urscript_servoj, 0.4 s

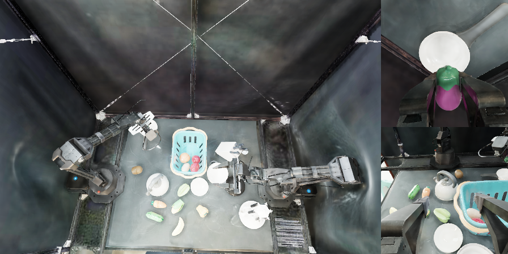R joints 1 -36 59 6 -11 -6, 0 -108 268, 0 98 -19, 100 0 0, 62. L joints 51 -3 27 10 55 94, 306 264 121, 24 -4 -97, -66 73 -19, 24. Camera -213 -3 1241, 42 1 -91, 2 -100 0
servoj([0.0175, -0.6341, 1.0237, 0.1053, -0.1978, -0.0990]) # right
rq_move(1) # right
servoj([0.8908, -0.0597, 0.4709, 0.1754, 0.9577, 1.6355]) # left
rq_move(157) # left

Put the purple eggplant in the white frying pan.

rq_move(0) # right
servoj([0.8968, 0.0202, 0.3952, 0.1953, 1.0416, 1.7498]) # left
rq_move(255) # left
